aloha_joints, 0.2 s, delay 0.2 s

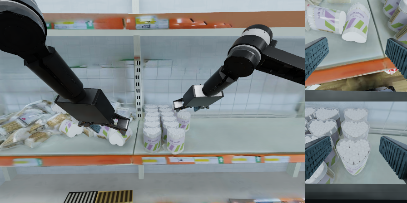R joints 34 65 -78 77 74 50, 677 -147 100, 81 9 -58, 11 -99 0, 70. L joints -49 61 -88 79 -89 129, 519 132 82, 63 -12 -76, -19 -98 0, 81. Torso joints 54. Base. Camera 93 0 318, 95 -1 -30, -1 -100 0
[-0.849, 1.060, -1.543, 1.377, -1.549, 2.248, 0.96, 0.593, 1.128, -1.360, 1.344, 1.286, 0.870, 0.83, 0.054, 0.000, 0.000, 0.000]

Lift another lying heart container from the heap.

[-0.849, 1.060, -1.543, 1.377, -1.549, 2.248, 0.97, 0.602, 1.129, -1.357, 1.361, 1.290, 0.866, 0.86, 0.054, 0.000, 0.000, 0.000]
